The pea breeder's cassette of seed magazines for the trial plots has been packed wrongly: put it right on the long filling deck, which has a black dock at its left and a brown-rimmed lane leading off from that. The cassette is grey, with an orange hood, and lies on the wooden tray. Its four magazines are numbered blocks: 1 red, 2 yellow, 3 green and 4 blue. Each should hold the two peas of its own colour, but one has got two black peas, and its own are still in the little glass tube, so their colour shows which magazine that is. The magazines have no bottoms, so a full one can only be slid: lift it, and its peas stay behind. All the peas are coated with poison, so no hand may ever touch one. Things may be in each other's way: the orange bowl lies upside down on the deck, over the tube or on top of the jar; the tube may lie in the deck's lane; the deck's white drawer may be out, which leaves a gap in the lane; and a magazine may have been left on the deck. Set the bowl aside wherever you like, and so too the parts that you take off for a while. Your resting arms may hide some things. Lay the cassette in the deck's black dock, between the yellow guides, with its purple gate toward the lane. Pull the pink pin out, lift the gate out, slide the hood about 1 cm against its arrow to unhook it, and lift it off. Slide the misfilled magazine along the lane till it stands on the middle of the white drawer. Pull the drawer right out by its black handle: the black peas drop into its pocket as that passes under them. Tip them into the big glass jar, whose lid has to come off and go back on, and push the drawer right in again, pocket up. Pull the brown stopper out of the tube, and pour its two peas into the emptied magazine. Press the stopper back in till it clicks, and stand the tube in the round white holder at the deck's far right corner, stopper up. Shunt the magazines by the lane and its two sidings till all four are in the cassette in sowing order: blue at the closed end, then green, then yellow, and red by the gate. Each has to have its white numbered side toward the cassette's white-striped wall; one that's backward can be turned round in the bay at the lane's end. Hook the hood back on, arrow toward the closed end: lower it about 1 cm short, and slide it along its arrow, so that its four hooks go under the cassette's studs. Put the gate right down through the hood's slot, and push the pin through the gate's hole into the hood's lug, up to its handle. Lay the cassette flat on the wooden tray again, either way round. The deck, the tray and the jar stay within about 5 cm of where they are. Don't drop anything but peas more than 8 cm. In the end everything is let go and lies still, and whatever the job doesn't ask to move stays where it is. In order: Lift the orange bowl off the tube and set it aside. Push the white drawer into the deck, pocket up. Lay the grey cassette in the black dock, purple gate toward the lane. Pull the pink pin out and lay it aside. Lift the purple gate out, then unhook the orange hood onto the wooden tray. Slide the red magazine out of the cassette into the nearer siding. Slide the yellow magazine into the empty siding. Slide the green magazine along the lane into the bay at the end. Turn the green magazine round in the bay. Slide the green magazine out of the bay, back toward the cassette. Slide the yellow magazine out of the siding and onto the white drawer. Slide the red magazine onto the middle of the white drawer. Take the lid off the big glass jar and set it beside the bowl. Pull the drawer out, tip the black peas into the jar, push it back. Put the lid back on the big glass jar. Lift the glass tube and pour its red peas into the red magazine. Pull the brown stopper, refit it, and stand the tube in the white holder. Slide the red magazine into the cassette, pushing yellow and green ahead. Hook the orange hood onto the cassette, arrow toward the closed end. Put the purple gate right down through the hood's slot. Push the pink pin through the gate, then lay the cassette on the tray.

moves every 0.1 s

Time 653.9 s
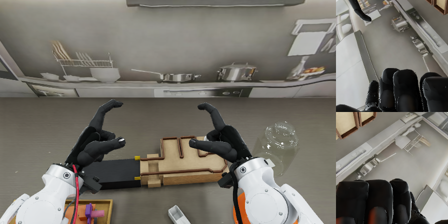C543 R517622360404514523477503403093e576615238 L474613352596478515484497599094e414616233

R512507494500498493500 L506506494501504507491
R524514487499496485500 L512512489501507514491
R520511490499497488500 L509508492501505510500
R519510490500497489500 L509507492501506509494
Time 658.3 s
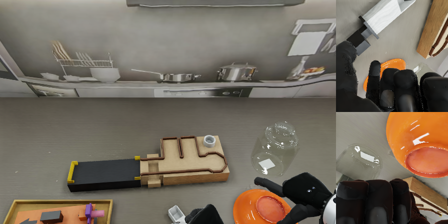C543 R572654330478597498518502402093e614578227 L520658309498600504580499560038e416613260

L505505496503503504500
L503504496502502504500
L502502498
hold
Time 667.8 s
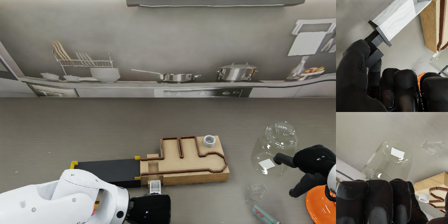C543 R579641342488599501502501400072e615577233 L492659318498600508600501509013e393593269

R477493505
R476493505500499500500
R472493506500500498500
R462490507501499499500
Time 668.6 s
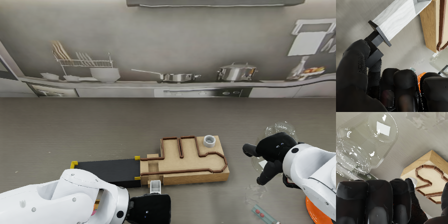C543 R558636347493600500504501400064e608589241 L492659318499600508600501508013e393593269

R477493504
R476493505
R471493506500500498500
R461491507500498499500
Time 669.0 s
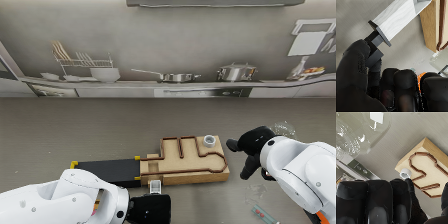C543 R547633349495600500505500400064e602595247 L492659318499600508600501508013e393593269

R475493504
R477493504501499499492
R472494505500499497492
R464492506
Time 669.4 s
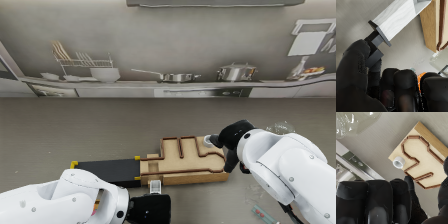C543 R536631351498600501507501400056e596599254 L492659318499600508600501508013e393593269

R477494505
R482496503500500499500
R484497503
R481496503500499500500
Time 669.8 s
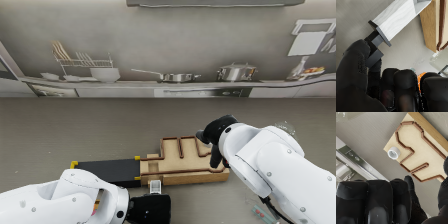C543 R528628352499600501507501400056e590602259 L492659318499600508600501508013e393593269

R486497503
R490498501499500499500
R492499501
R492498502
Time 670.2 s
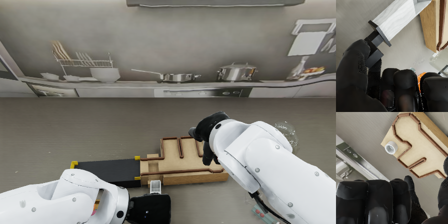C543 R525627353499600500508500400056e587603262 L492659318499600508600501508013e393593269

R493499501
R493499501500499499500
R493499501
R496500500
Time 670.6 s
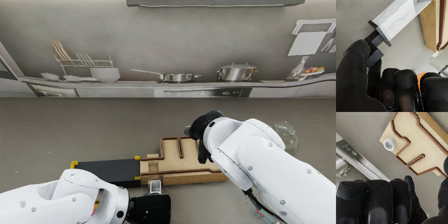C543 R522627354500600501509501400056e585603264 L492659318499600508600501508013e393593269

R498501499
hold
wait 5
L501501502501497500491
L502502505501494501491
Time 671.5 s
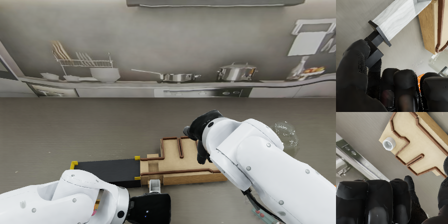C543 R521627354500600500509500400056e585603264 L492659319497600509599501511013e393593269

L502501502500496501491
L501500503
L500501506
L499502506
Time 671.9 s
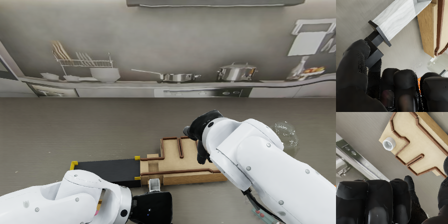C543 R521627354500600500509500400056e585603264 L492660320497600509599502513013e394594269

L499501507
L499501508
L499501507
L498500507
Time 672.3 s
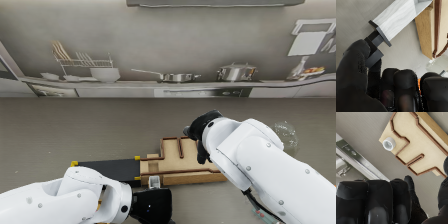C543 R521627354500600500509500400056e585603264 L492660322497600509599502513013e395594270

L499500507
L499500508
L499500508
L500500500
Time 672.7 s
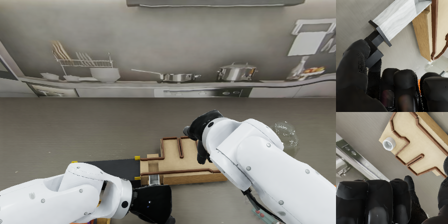C543 R521627354500600500509500400056e585603264 L492660324497600509599502513013e396594271

L500500500
hold
hold
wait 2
L499499504499500500491
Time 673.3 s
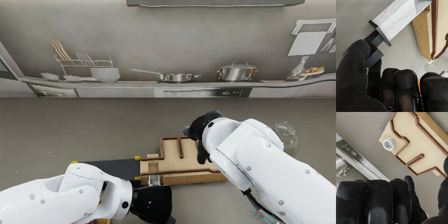C543 R521627354500600500509500400056e585603264 L492660324497600508599502513013e396594271

L499498506499500499491
L498499508
L499499507
L499499506
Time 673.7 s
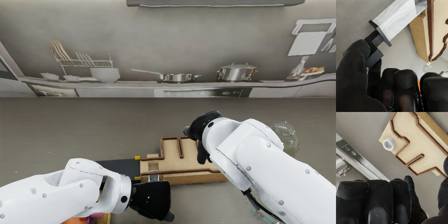C543 R521627354500600500509500400056e585603264 L492660327498600508599501513013e396594272

L499499506
L499499507
L500499507
L500500507
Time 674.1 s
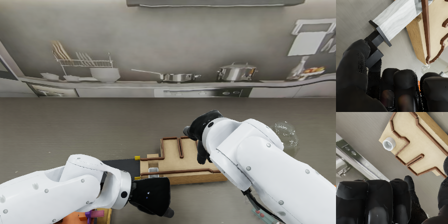C543 R521627354500600500509500400056e585603264 L492660329498600508599501513013e397594273

L499500507
L499499507
L499499507
L500499507
